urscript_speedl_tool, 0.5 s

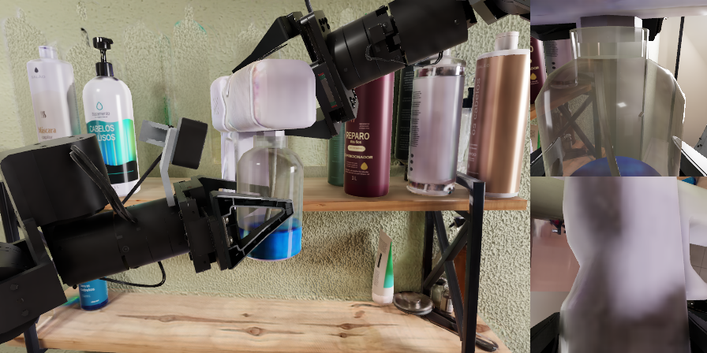R -3 -14 373, -86 35 37, 42 90 13, 73. L 1 92 339, 94 -15 31, 31 -2 -95, 67. Camera 438, 0 19 98, 100 2 0

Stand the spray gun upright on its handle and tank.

speedl(in_tool([0.004, -0.002, 0.005, -0.08, 0.05, 0.03]), a=5) # right
rq_move(171) # right
speedl(in_tool([0.017, -0.004, 0.019, 0.09, 0.00, 0.01]), a=5) # left
rq_move(187) # left
